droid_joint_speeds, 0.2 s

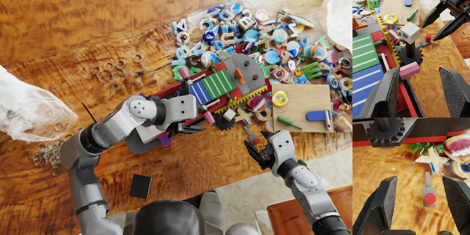R joints -71 -124 91 -35 95 1 20, 249 -197 68, 68 49 -55, 52 -85 -12, 47. L joints -87 40 -29 -7 -56 72 -44, 276 -56 153, 6 -84 -54, -100 -7 0, 40. Camera 117 -2 846, 23 1 -97, 4 -100 0

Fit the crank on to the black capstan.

[-0.03, -0.01, -0.30, 0.07, -0.02, 0.50, 0.05, 0.42, 0.00, 0.00, 0.00, 0.00, 0.00, 0.00, 0.00, 0.51]
